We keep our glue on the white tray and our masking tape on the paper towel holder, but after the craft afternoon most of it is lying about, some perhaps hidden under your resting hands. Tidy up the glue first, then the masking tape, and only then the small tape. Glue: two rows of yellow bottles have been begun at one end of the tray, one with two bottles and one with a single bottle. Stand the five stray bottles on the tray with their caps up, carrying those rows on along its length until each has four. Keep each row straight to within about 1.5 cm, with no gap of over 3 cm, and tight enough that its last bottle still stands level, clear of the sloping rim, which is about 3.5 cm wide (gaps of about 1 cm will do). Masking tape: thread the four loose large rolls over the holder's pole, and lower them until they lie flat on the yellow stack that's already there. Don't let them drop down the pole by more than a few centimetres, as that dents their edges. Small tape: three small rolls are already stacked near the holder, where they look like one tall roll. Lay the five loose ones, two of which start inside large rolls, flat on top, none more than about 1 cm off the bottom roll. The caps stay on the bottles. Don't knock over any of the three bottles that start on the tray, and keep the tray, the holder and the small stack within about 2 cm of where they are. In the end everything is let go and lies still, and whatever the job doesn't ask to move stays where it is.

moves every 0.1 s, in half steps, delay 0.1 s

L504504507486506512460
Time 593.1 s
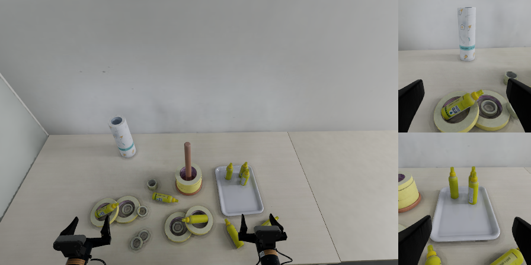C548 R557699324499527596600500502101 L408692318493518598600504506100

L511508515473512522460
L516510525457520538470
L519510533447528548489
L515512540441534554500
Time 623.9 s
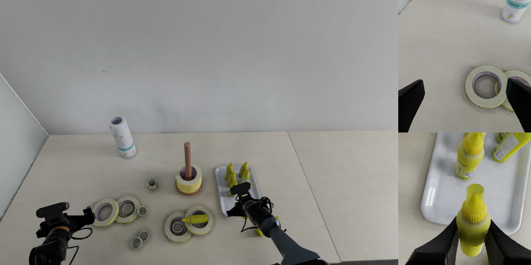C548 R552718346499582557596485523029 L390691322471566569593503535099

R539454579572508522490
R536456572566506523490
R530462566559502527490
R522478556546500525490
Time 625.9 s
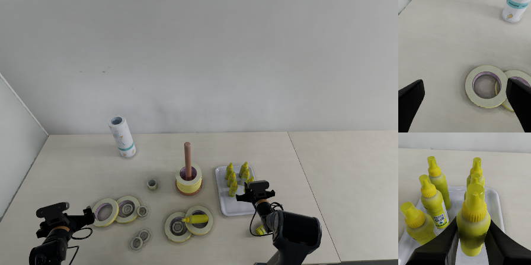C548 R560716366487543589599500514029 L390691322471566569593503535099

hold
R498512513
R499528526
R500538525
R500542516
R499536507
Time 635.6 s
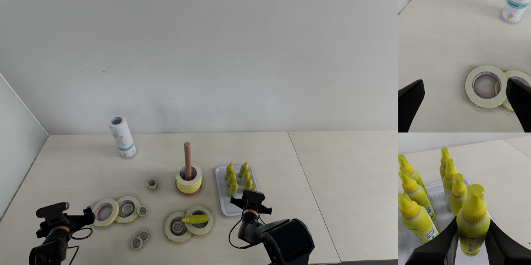C548 R562716355527543586596499470030 L390691322471566569593503535099

R495494507
R495492507
R496494505
R496494505
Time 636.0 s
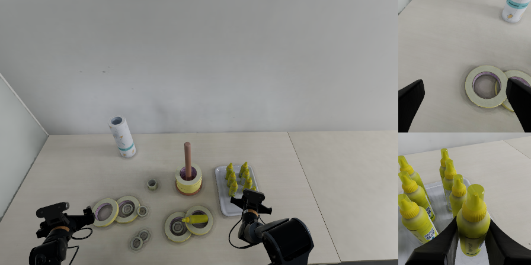C548 R562716355527542586596500471030 L390691322471566569593503535099

R497496504
R497498504
hold
hold
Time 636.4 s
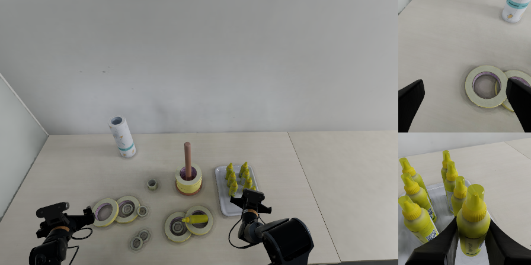C548 R562715356526542587596500471030 L390691322471566569593503535099

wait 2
R502512508500504500490
R504522516500506500490
R505528518502508499490
R505528518502508499490
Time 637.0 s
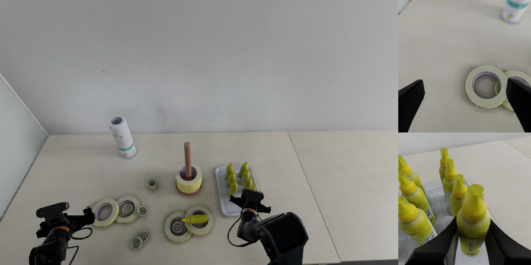C548 R562718358529542586595500468030 L390691322471566569593503535099

R502526512
R501524506
R499520503
R499514503
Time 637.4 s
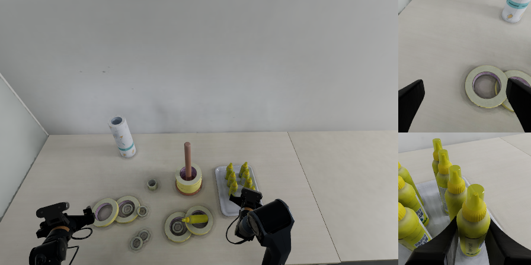C548 R563723359532541585594499465030 L390691322471566569593503535099

R498508501
hold
hold
hold
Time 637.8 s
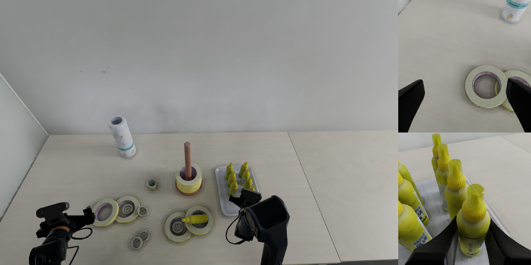C548 R563724359532541586594500465030 L390691322471566569593503535099

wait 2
R500502500500500500526
R500502500500500500526
R500502500500500500521
hold
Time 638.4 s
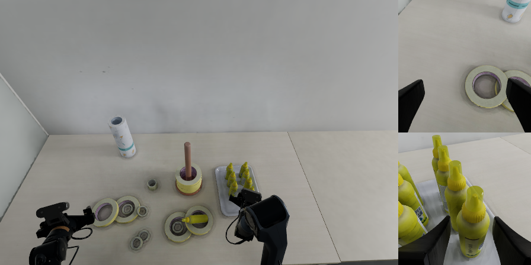C548 R563723360532540586594500465054 L390691322471566569593503535099

R499504498
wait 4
R496494484
R491486471
R488476458
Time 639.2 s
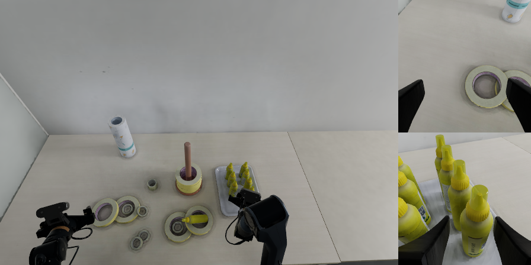C548 R561722359530540587594501467054 L390691322471566569593503535099

R493474451
R487468441492496498492
R481464433490488494492
R460474440481464486495
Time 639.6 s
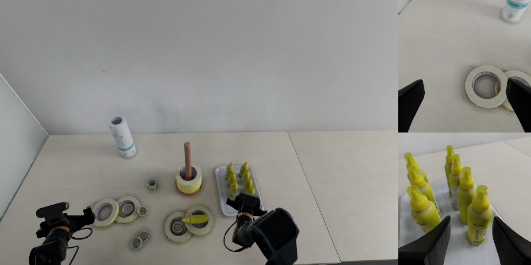C548 R557716352527540588595501470047 L390691322471566569593503535099

R441490453474442478500
R424502467470426471500
R414510473470418466500
R414510477471416464500
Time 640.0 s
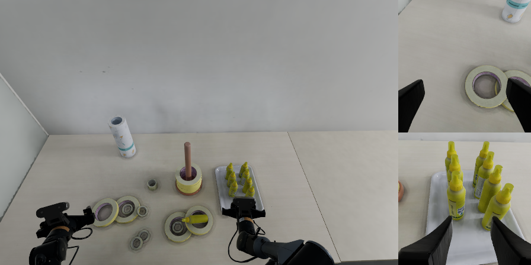C548 R546714346502550586599488505047 L390691322471566569593503535099

R411506481472414463500
R412500483474416462500
R414498482474416462500
R419494479471418461500
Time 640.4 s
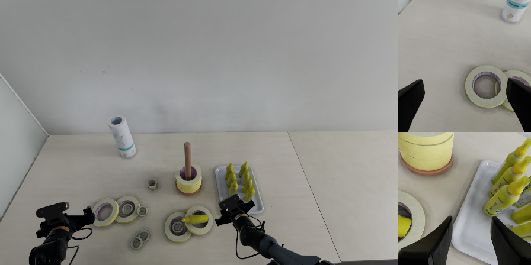C548 R530715343475565571582475552047 L390691322471566569593503535099

R423492477470420459500
R428494474469422458500
R433496471467424454500
R433496466466424452500
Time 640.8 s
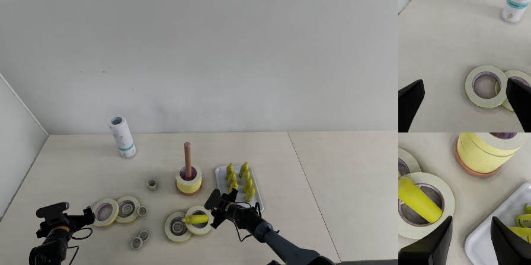C548 R517713340465581546546472584047 L390691322471566569593503535099

R435494465468426451500
R440496462469428449500
R443498463469430449500
R454508464471438452500
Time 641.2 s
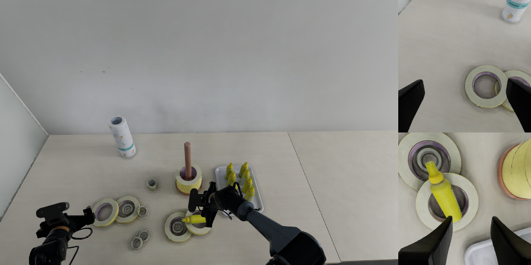C548 R504712336475595518501482598047 L390691322471566569593503535099

R466518464473444456500
R486536467478462464500
R500550470480474472500
R507536480488488484500
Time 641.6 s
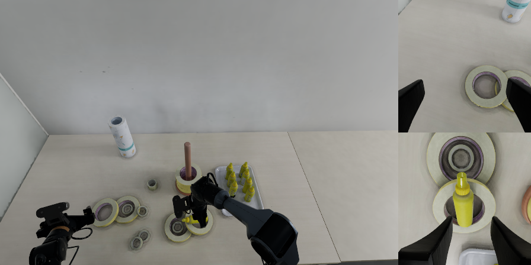C548 R499718331492600501474497597047 L390691322471566569593503535099

R508518489492494490500
R506502494
R506498494
R506498494
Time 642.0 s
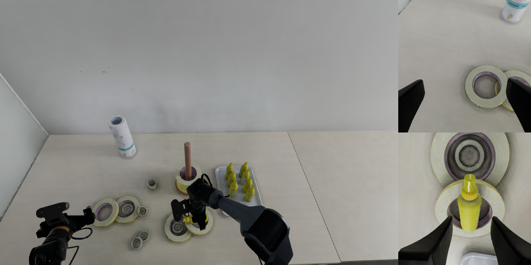C548 R500720330495600499473499596047 L390691322471566569593503535099

R504498495
R505498497
hold
hold
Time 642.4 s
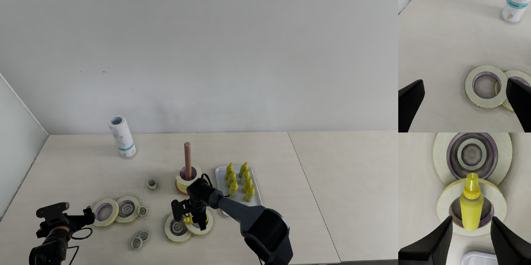C548 R500720329496600498472501596047 L390691322471566569593503535099

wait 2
R498526501
R499552503503502498500
R499564503
R501566502
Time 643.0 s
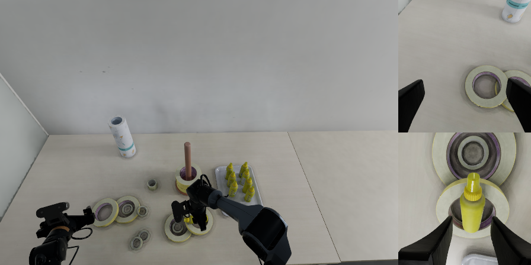C548 R501725330497600498471501596047 L390691322471566569593503535099

R500552500
R499542498
R501528497
R501518497
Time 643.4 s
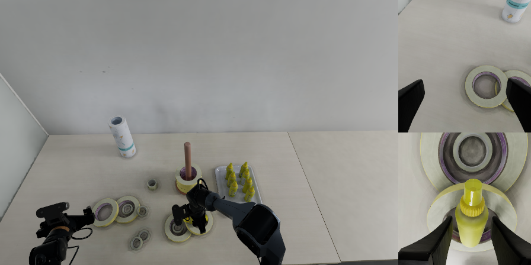C548 R500731330498600499471500596047 L390691322471566569593503535099

R503510496
R503508496
R503508496500502500460
R503508496500502500460
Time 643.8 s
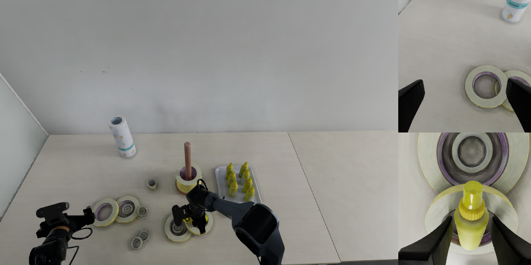C548 R500732330497600499471500596032 L390691322471566569593503535099

R503508496500502500468
R502506499500502500473
R502506499500502500474
R502506499499500498474
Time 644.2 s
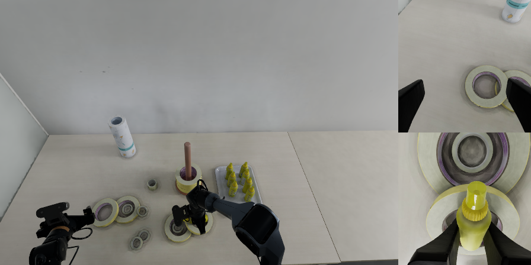C548 R500732330497600500472500596027 L390691322471566569593503535099

R502506499
R502504499
R502504499
R502504499
R502504499
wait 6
R502476499
R503450498
R516422505508516510490
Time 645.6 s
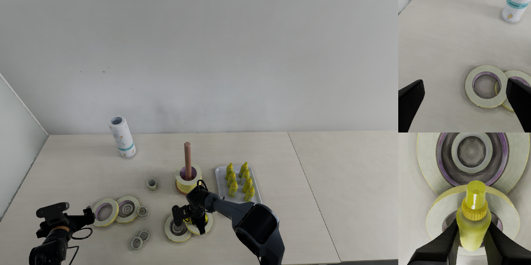C548 R501732330498600499473500596027 L390691322471566569593503535099

R527396515519534522490
R541404528533552534490
R554428534540566542490
R556448539543570549490
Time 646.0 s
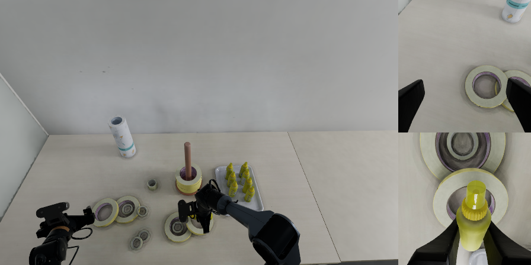C548 R507721331488598512495487599027 L390691322471566569593503535099

R558456546544572551490
R559456547546570554490
R560456549546570554490
R564454549546568557490
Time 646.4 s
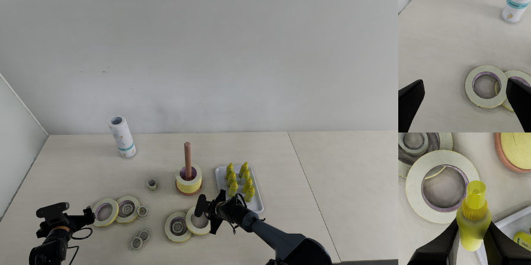C548 R519719336475588540539471587027 L390691322471566569593503535099

R566454548545568560490
R569452551544566562490
R571450550543566565490
R574450550542564566490
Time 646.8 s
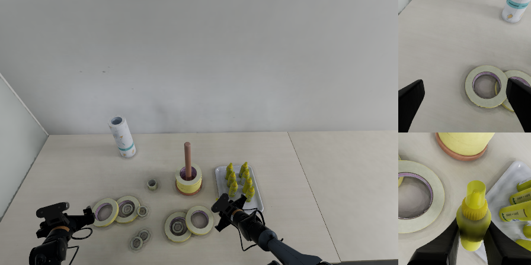C548 R532717342474570567577473558027 L390691322471566569593503535099

R571452550542560566490
R561468551534550557490
R554484552525544548490
R532502544513528532490
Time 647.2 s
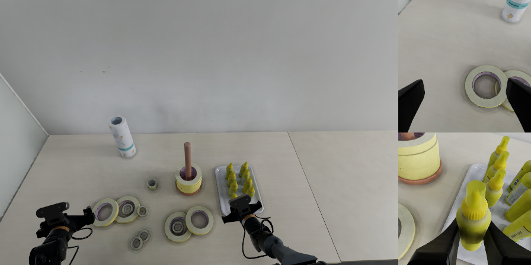C548 R543716348478552583595493529027 L390691322471566569593503535099

R514514533504514516490
R505504525504506507490
R506490519505504504490
R506478519508504502490
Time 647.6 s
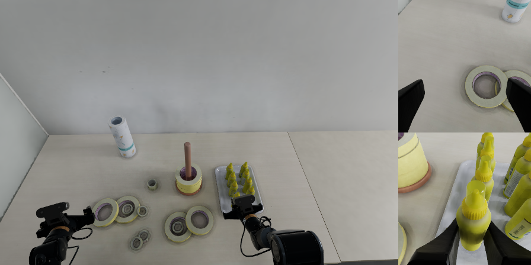C548 R544721349479553582597500525027 L390691322471566569593503535099

R506476519510504501490
R502476520510502501490
R502476520510502501490
R501476518508502502490
